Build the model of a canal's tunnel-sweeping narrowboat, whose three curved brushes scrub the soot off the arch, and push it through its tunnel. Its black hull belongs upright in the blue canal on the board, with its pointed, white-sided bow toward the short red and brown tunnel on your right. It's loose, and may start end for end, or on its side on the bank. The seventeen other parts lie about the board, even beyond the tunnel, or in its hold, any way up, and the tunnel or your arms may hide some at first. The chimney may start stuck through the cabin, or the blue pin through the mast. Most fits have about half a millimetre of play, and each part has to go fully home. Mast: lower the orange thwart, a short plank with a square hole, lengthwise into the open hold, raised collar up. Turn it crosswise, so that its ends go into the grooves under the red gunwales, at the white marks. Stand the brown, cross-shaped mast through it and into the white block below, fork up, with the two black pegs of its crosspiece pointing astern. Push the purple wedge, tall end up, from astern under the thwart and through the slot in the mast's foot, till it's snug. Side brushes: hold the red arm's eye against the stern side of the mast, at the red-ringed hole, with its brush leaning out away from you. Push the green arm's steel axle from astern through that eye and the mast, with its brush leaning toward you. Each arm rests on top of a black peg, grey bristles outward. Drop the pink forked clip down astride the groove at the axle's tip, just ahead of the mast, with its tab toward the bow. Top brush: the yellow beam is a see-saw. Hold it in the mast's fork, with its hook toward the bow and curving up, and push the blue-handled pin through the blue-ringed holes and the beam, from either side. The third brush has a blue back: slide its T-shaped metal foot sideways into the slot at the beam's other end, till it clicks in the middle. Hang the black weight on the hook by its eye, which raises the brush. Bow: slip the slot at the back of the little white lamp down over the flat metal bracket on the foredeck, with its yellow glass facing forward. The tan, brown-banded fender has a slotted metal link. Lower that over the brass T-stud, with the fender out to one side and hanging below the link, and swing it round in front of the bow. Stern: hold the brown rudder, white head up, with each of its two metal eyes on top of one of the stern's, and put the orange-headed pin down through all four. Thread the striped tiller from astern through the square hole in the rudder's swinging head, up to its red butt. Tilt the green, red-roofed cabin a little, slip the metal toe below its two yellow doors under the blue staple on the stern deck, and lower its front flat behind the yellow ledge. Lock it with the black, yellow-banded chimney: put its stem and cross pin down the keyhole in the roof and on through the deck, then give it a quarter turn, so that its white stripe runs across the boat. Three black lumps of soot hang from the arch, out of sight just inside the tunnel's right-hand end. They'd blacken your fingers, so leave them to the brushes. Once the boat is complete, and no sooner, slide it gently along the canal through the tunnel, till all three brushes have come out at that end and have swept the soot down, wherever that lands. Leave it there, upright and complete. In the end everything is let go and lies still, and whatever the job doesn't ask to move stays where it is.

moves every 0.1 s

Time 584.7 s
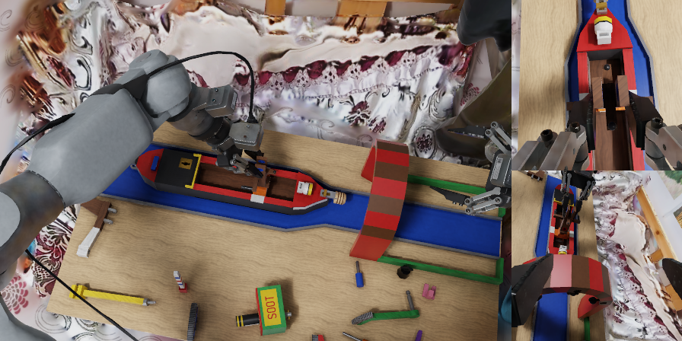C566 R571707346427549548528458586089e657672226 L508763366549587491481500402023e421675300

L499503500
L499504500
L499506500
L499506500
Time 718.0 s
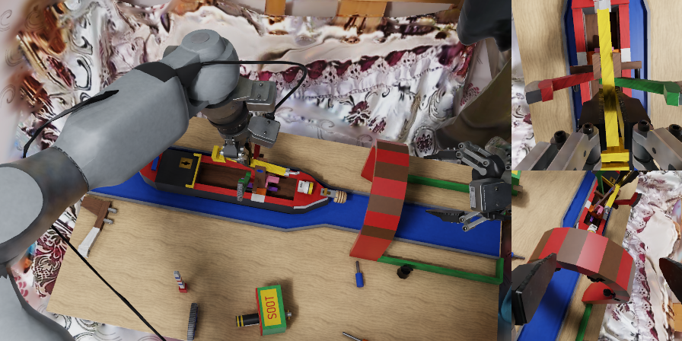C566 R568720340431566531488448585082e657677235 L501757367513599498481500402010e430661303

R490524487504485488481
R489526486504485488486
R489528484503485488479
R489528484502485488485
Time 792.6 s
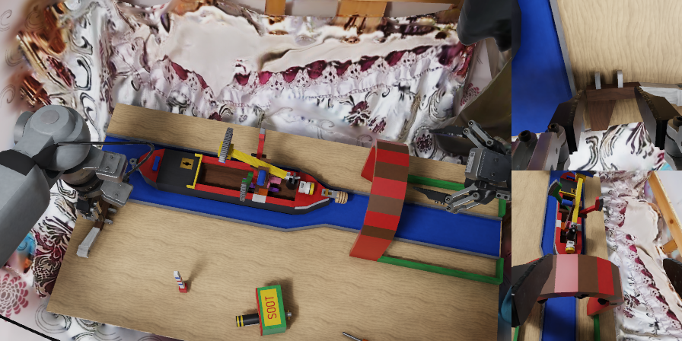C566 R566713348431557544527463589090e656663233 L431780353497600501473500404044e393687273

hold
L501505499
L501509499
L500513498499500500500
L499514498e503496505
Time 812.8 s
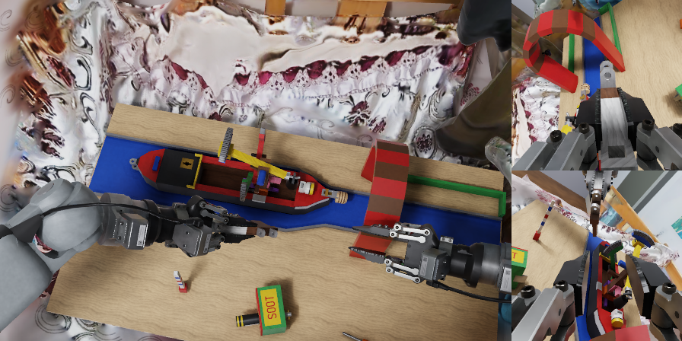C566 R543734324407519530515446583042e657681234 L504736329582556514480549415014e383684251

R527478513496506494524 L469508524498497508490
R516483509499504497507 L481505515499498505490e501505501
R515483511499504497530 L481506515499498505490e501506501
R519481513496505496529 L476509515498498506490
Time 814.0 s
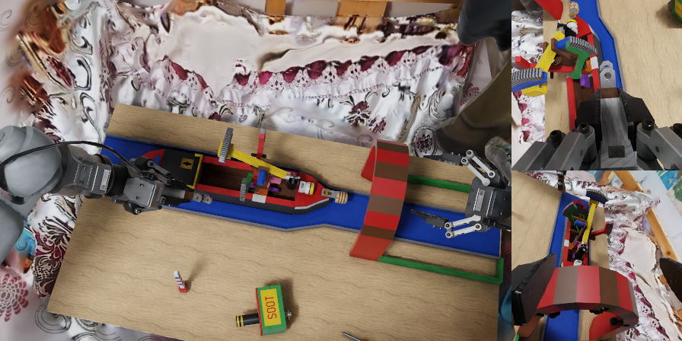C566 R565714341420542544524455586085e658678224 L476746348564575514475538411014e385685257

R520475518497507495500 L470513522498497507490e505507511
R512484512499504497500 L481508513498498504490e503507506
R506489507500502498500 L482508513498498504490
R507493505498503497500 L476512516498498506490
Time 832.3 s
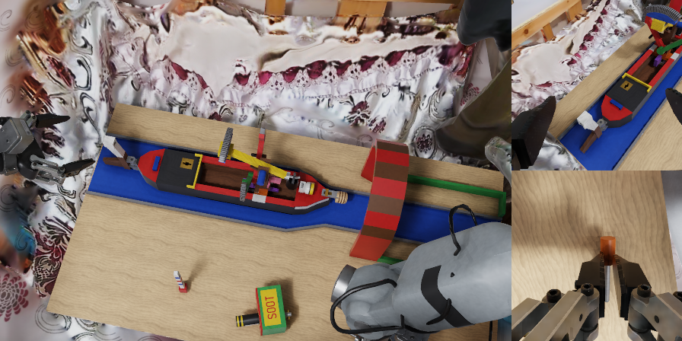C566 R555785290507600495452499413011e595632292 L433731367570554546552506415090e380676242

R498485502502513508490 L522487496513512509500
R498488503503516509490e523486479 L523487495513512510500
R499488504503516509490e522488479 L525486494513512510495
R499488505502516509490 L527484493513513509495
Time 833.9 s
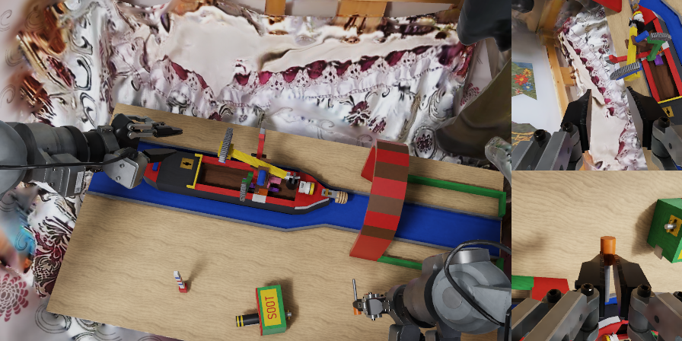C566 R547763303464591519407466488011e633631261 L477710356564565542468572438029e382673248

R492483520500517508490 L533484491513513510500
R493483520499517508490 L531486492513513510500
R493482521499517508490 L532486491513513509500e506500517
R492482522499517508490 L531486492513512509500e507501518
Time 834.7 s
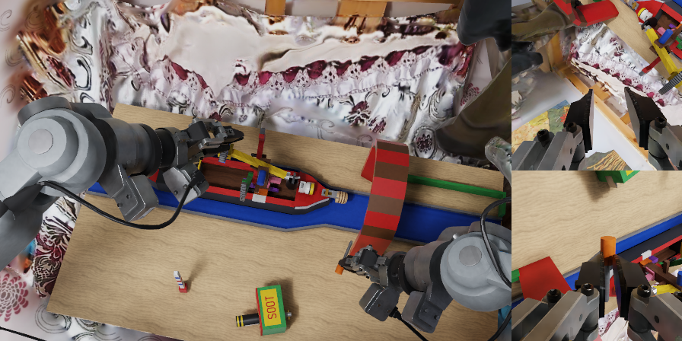C566 R540750318455584530423447535011e638636257 L499702352559567545432571482027e387669262

R491482524495516509490 L524494495512513510500
R491482524494515509490 L523495497513512510500
R492483525494515509490 L521498498513512510500e510500517
R492483525494515509490e502509506 L521499498512513509500e510502517
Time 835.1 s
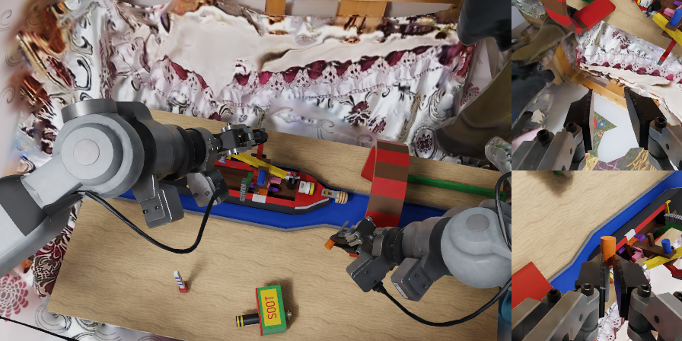C566 R535743326451581532441442556011e639637258 L508701352556568547421561507027e391667269

R491483524493514509490e502510507 L518503500512512509500
R490482524492513510490 L516505501512512510500
R491482525492513510490 L515508501510511509500
R492483525492513510490 L514512504508509507500
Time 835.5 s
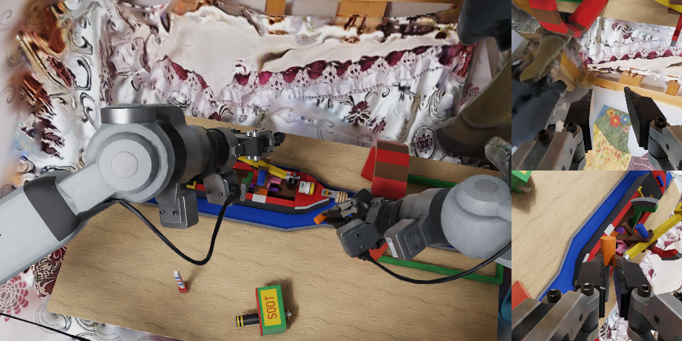C566 R531736335446578532462443573011e639640261 L513703354555567550416546529027e394667275

R492483524491512511490 L511515505504505504500
R492483524490511511490 L510515505
R492483524490510512490 L505509503
R491484523490509512490e501514510 L502504500
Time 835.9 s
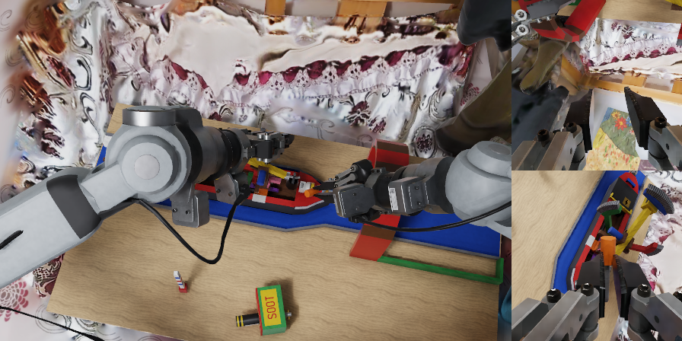C566 R527729343438573529483451586011e638642265 L517707355554567550416544532027e397668278

R492485522489509512490e501516511
R493484522489509513490
R494485522489507513490
R493487520489506514490
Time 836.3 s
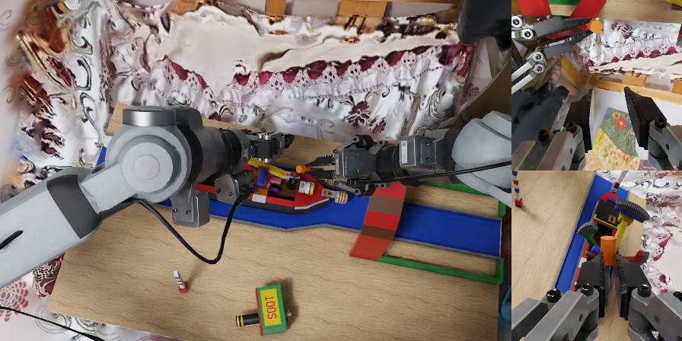C566 R523723350428565524500466594011e637648269 L517707355554567550416544532027e397668278

R494488519490505513490
R496490516490504512490 Le499493498
R497492512493503509490 Le499493498
R498494510494502507490
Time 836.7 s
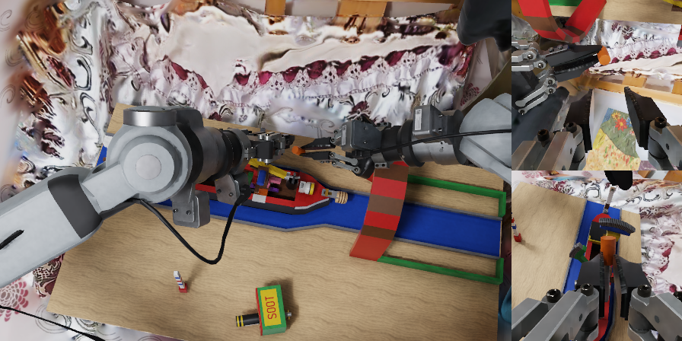C566 R521719355420556520510479597011e637652272 L517707355554568550416544532027e397667278

R496494507494501507490
R497494508495501507490e500513506
R498495507496501506490e501513504
R499496506497502505490
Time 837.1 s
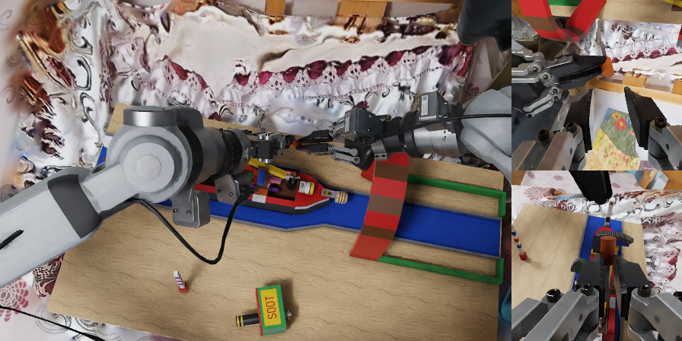C566 R520717357415550517512487598011e636656275 L517707355554568550416544532027e397667278

R499497505497501505490
R498496505496501506490
R498496506495501506490 Le499493498
R498497503497500503490 Le499493498
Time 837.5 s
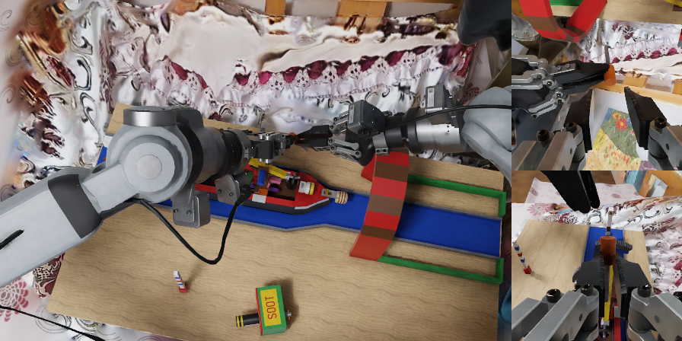C566 R519716358412545515514494599011e636658276 L517707355555567550416544532027e397666277

R500499502
hold
hold
hold
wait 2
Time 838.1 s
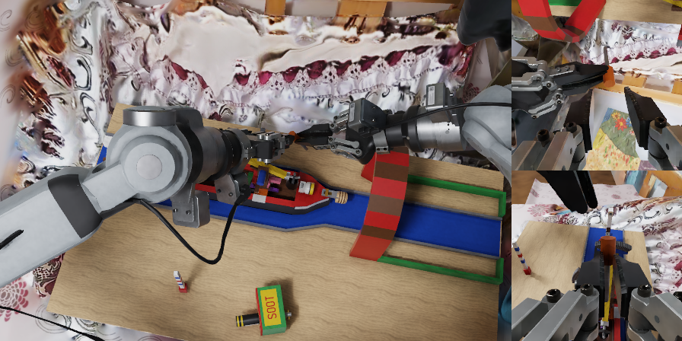C566 R519715359412545515514494599011e636658276 L517707355554568550416544532027e397665277

hold
hold
L502504502
L504507504499500499500
L506510505
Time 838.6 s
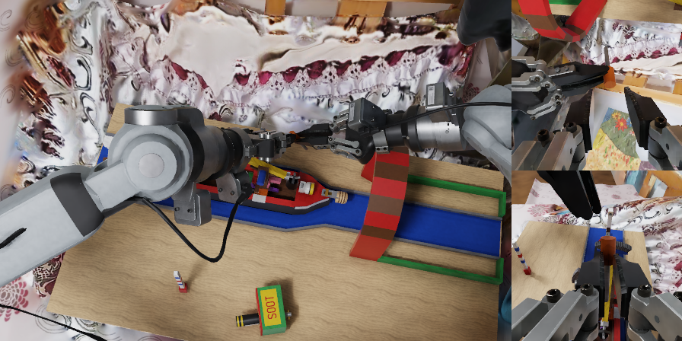C566 R519715359412545515514494599011e636658276 L518708356555567550416545532027e397665278

L506511506
L506509504
L504508503
L503506502
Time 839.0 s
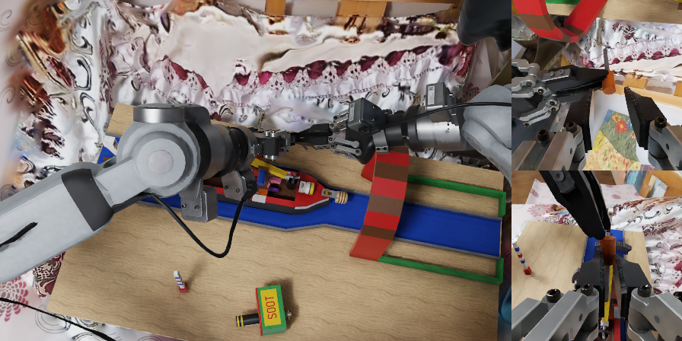C566 R519715359412545515514494599011e636658276 L519711358555567550416545532027e398666280

L503506502
L504506502
L505506502
L505506502
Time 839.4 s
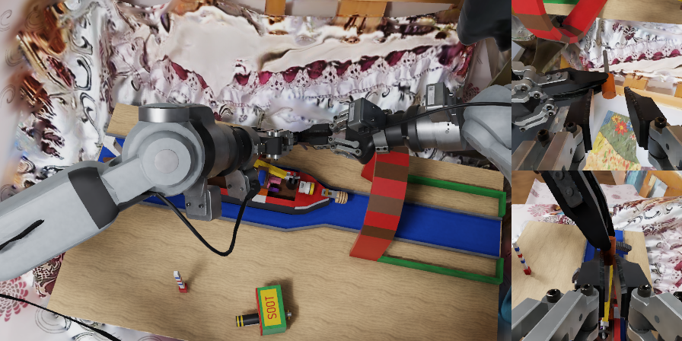C566 R519715359412545515514494599011e636658276 L520712359555567550416545532027e399666281

L503504501500501500474
L501503500500501500474e501496500
L500502500500500500484e501495500
L501500499500500500490
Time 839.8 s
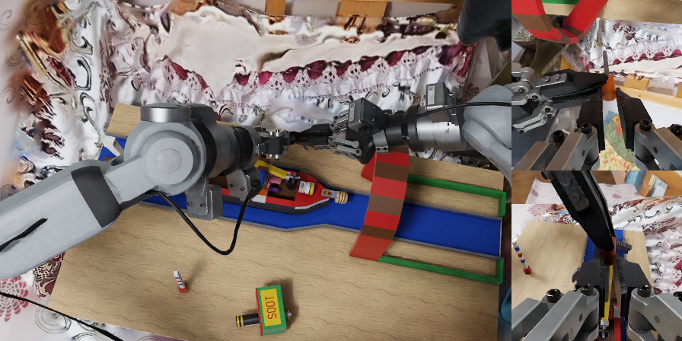C566 R519716359412545515514494599011e636658276 L521713359555567549417545532012e400666281

L501500499500500501490
L501500499500500501490
hold
hold
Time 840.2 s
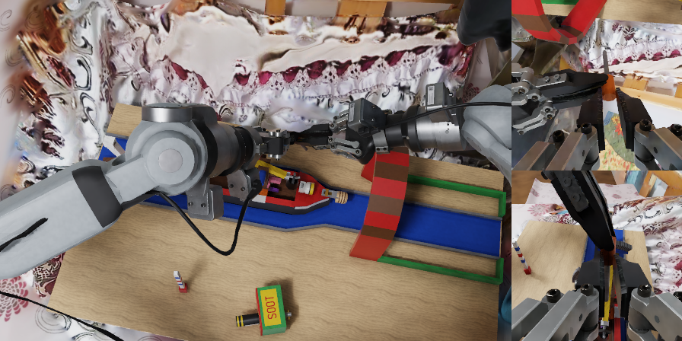C566 R519715359412545515514494599011e636658276 L521713359555567550416544532012e400665281

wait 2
R500500500501500500514
R500500500500500500514
R500500500500500500512
hold
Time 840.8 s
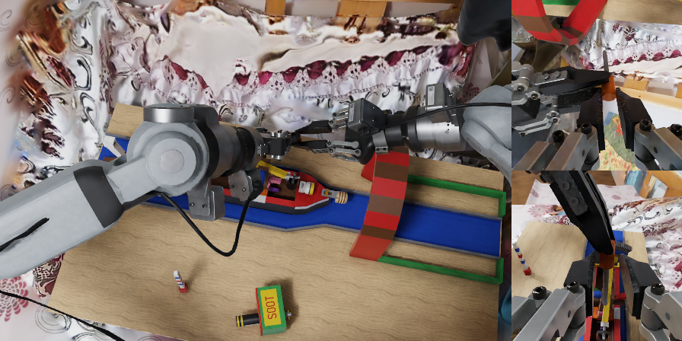C566 R519715358412545515514494599023e636658276 L521713359555568549416544532012e400665281

hold
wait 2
R504498500
R508496499
R511495498
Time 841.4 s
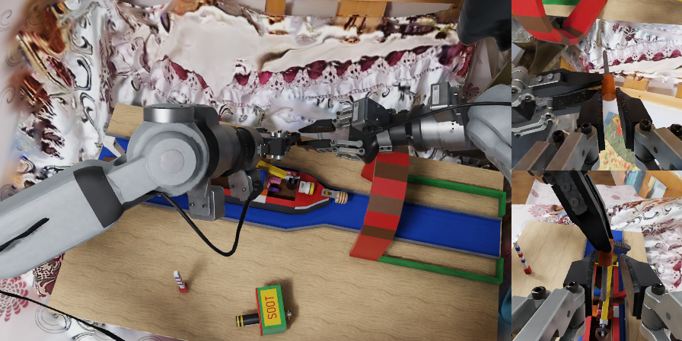C566 R521714358412545515514494599024e637658275 L521713359555568549416544532012e400665281

R511496498
R509497498
R507497498
R505498498
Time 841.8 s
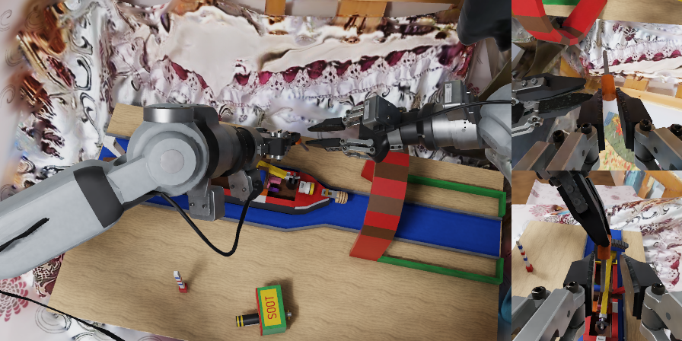C566 R524712358412545515514494599024e638658273 L521713359555568549416544532012e400665281

R505499498
R505500498
R506499498
R506499498
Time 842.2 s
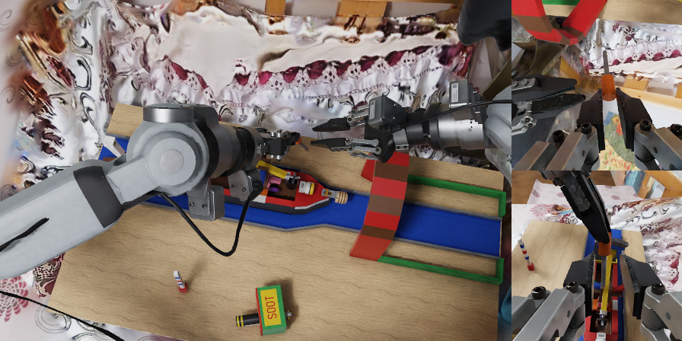C566 R526711358412545515514494599024e639657272 L521713359555568549416544532012e400665281

R504499499
hold
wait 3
R506498499 L495500502499496501490
R512494498501501500500 L490500503498492502490
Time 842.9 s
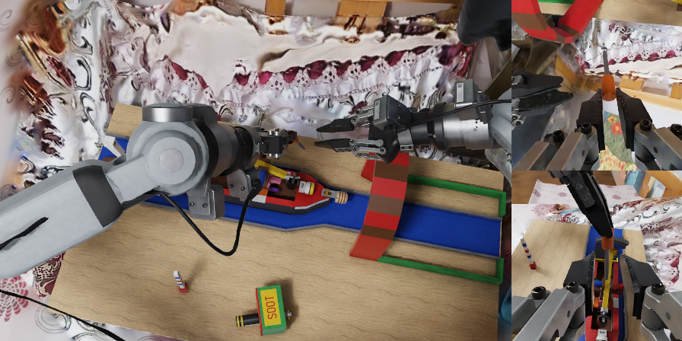C566 R528711357412545515514494599024e640657270 L519713360552569551415544528012e400665281

R524491497505503498513 L484501504498489503490
R531490493507504496513 L481503504497487504490
R525491492506504496510 L485504502497490503490
R524494491506503497540 L485504503498491502490
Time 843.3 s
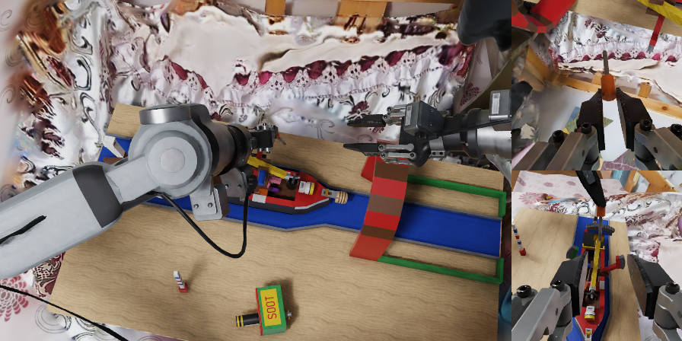C566 R539708355415547524519484597041e646658259 L511714362540573556409541511012e400663281

R528496489506503497540e517515469 L480506504497490503490
R532496490506504497529e517519466 L478506505497489503490
R530495488507503497524 L476506507498489503490e499506501
R531498487507503496516 L474508507497488503490e499508501
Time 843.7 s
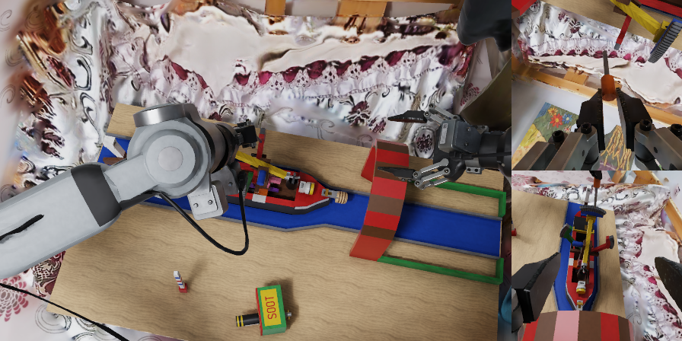C566 R553707352420549533523474594082e653664246 L501717365527576559407537495012e400663281

R531498489507504496510 L475509507497488502490
R530499489507504496500 L473510508497488503490
R530499488508504496500 L469513508497487504490
R525499490506503497500 L473512507497489503490
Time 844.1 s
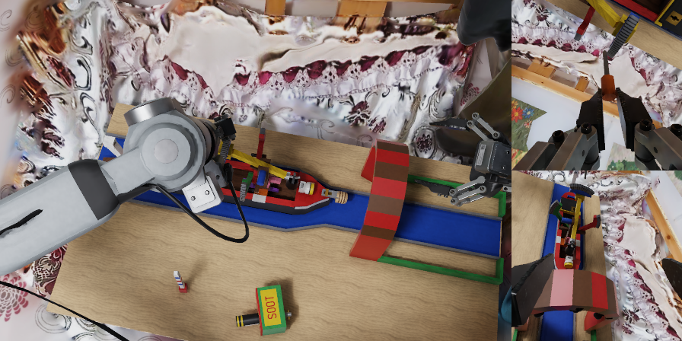C566 R566707348425550543527463589088e657670233 L490721368513580559408532477012e400664281

R516499492505502498500 L473512507497490503490
R512498495505502498500 L469514508497488503490
R510497496504502498500 L471514508497488503490
R504497498 L472516507497488503490
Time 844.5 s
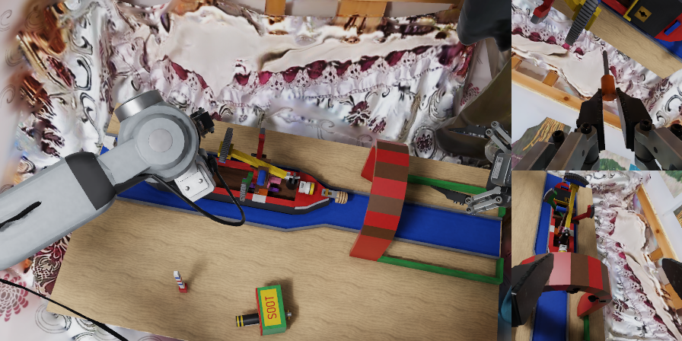C566 R572707347428550548528458586088e657674226 L478726371500582557412527461012e400664281

R500498499 L470517508497488503490
L473517507496489503490e503492502
L473518507496488503490e505490503
L471517509497487504490
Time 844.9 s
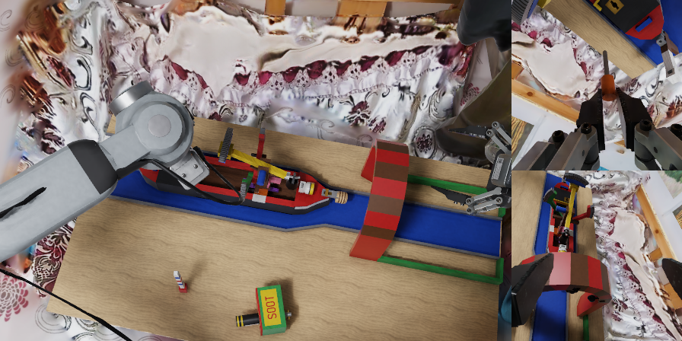C566 R572707346428550548528457586088e657674226 L466732374487584552419522445012e401662282

L473516507497489503490
L475518507497488503490
L473522507497486504490e511494509
L479520505497489503490e511490508
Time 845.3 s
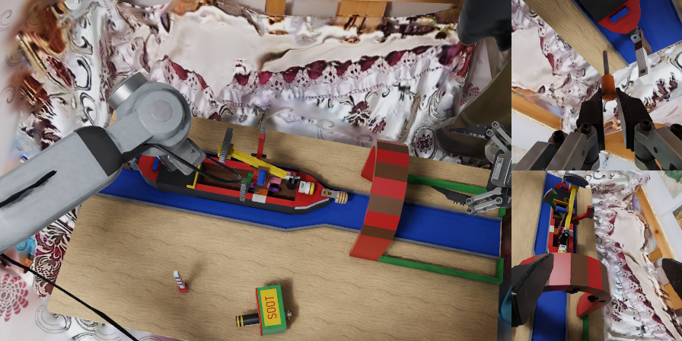C566 R572707346428550548528457586088e657674226 L455740377475586545429516431012e404662285

L478519506497489504490
L476522507497486504490
L483520504497489503490
L485523502496489503490e518494513
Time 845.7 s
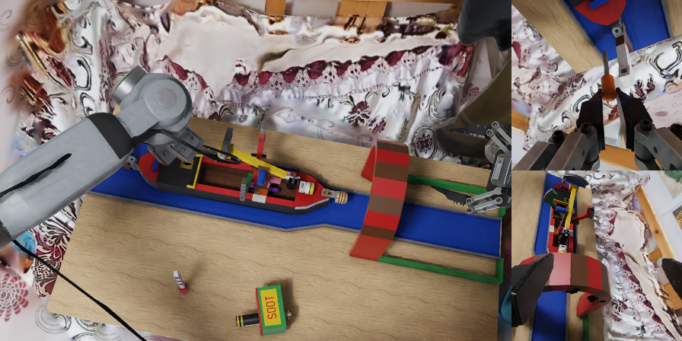C566 R572707346428550548528457586088e657674226 L447747379464586536441510420012e409661290

L487523503496487503490e523492516
L486518504498489504490
L490516503498491503490
L495518500497492503490
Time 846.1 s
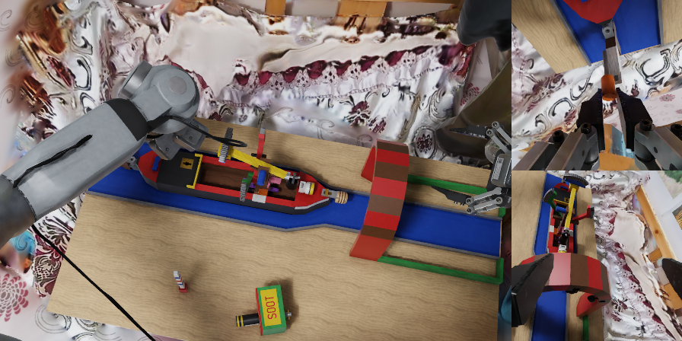C566 R572707346428550548528457586088e657674226 L442754380456585528454505411012e416660295

L497517500498492502490e521495512
L498514500498493502490e520491510
L494507502499495503490
L497507501500497501490
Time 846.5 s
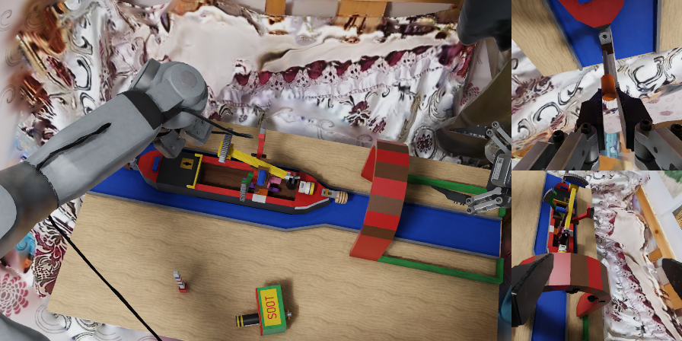C566 R572707346428550548528457586088e657674226 L441759380452585522461502408012e422659299

L500509499
L501509499499499500490e512493504
L501508499499498501490e514490505
L498504502
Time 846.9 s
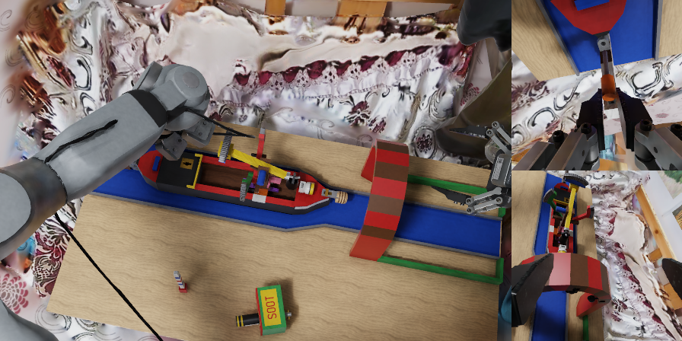C566 R572707346428550548528457586088e657674226 L441762380451585520463501407012e425657300

L500504501
L501503499
L501502499e504496501
L501502499e505496501
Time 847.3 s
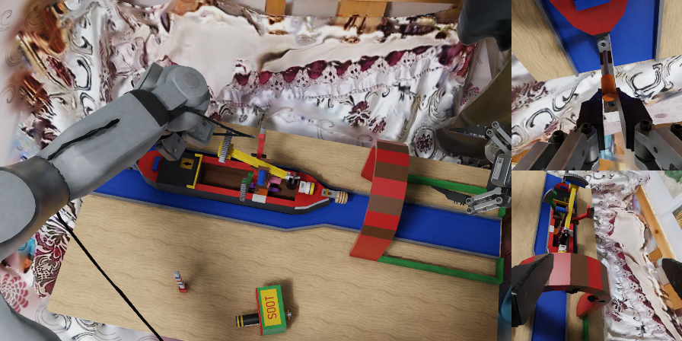C566 R572707346428550548528457586088e657674226 L441763380451585520464501407012e426657300

hold
hold
L502501499
L502501499
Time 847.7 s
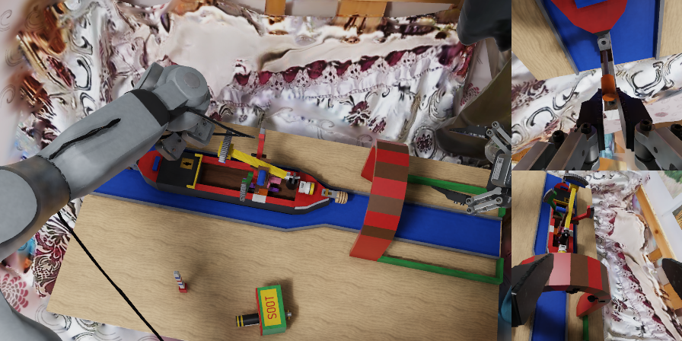C566 R572707346428550548528457586088e657674226 L441763380451585520464501407012e427657300

L502501499
hold
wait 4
L499501501
L499503501
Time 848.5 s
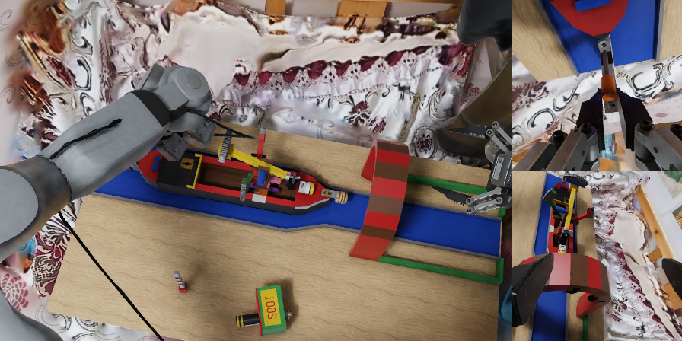C566 R572707346428550548528457586088e657674226 L441763380451585520464501407012e427656301

L499505501
L499507500e507497502
L498505500e506496502
L496500501
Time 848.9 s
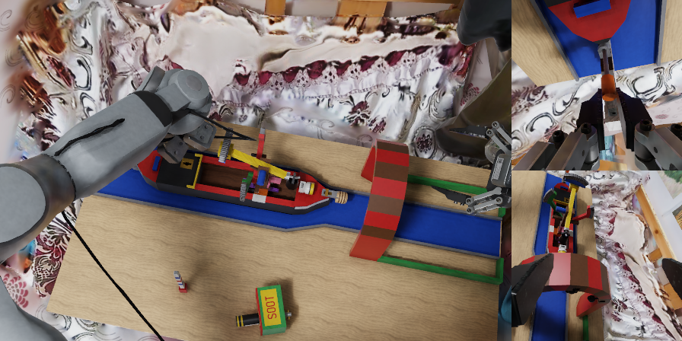C566 R572707346428550548528457586088e657674226 L441765380451585520464501407012e428656301

L498499502
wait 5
L500501500
L500502500
L500502500
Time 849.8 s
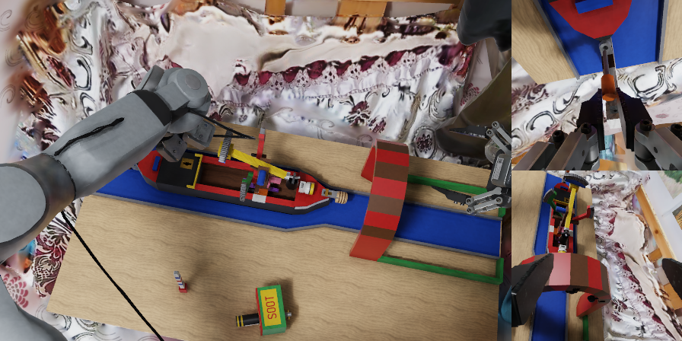C566 R572707346428550548528457586088e657674226 L441765380451585520464501407012e429656301

Le505494501
L500501499e506492501
L498499500
hold
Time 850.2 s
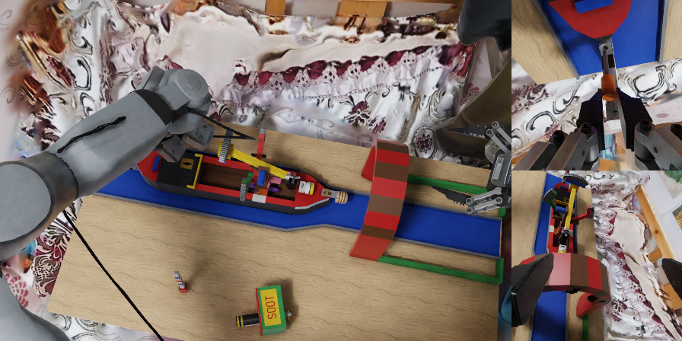C566 R572707346428550548528457586088e657674226 L440765380451584520464501407012e430654301

L501502499
L501502499
L500502500
L500502500e507493501
L500502500e507493501
L498498501
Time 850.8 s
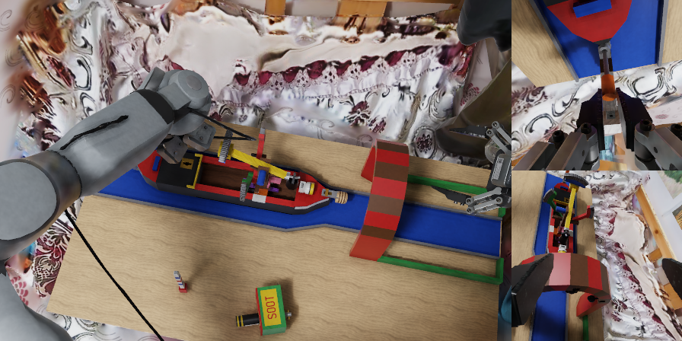C566 R572707346428550548528457586088e657674226 L441766380451585520464501407012e431653302

hold
hold
hold
hold
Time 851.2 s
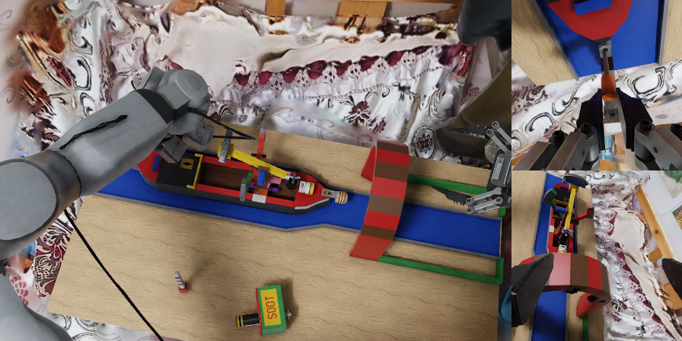C566 R572707346428550548528457586088e657674226 L440766380451585520464501407012e431653302

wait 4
L501501500
L501502499
L501502499
L500503499
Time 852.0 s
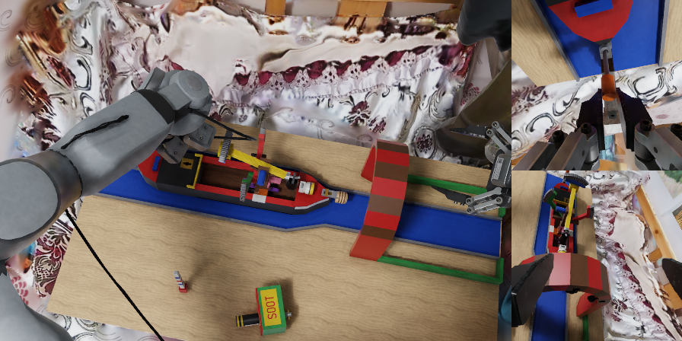C566 R572707346428550548528457586088e657674226 L441766380451585520464501407012e432653302

L500503499
L500503499
L500503499e505497501
L500504499e506497501
